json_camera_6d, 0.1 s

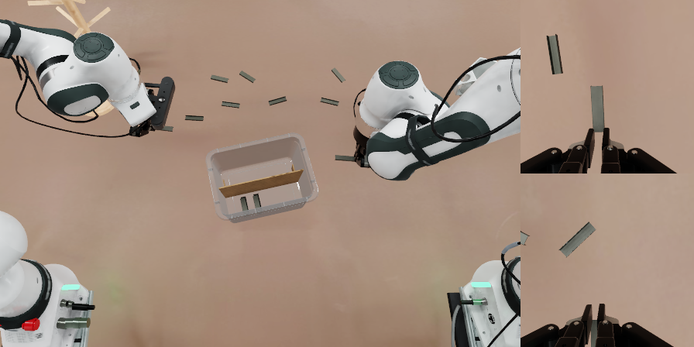R 253 -43 1079, 1 40 91, -8 91 -40, 11. L -289 -127 1110, 6 31 95, -19 94 -29, 13. Camera 1037, -1 -36 -93
{"right": {"position": [0.253, -0.043, 1.079], "rotation": [0.996, 0.073, -0.042, -0.083, 0.911, -0.403], "gripper": 0.011}, "left": {"position": [-0.289, -0.127, 1.110], "rotation": [0.980, 0.163, -0.111, -0.189, 0.937, -0.294], "gripper": 0.013}}

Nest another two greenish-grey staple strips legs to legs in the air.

{"right": {"position": [0.258, -0.073, 1.000], "rotation": [0.995, 0.099, -0.026, -0.099, 0.871, -0.482], "gripper": 0.000}, "left": {"position": [-0.291, -0.176, 1.053], "rotation": [0.979, 0.180, -0.098, -0.188, 0.979, -0.078], "gripper": 0.000}}
